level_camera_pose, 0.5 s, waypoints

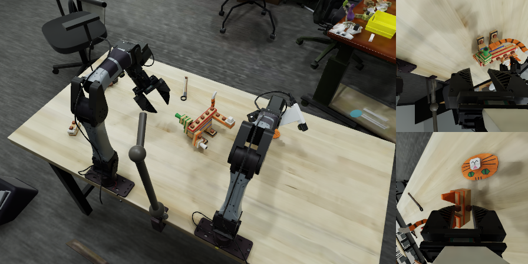R 244 997 831, -8 82 57, 41 55 -73, 45. L -149 875 849, 46 88 -16, 79 -32 52, 51. Camera 1064, 0 78 63, 100 0 0
R561749458492582557541555427045 L463719462546588484579468552051

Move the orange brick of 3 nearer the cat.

R564750445494578562544558432041 L463719462546588484579468552050
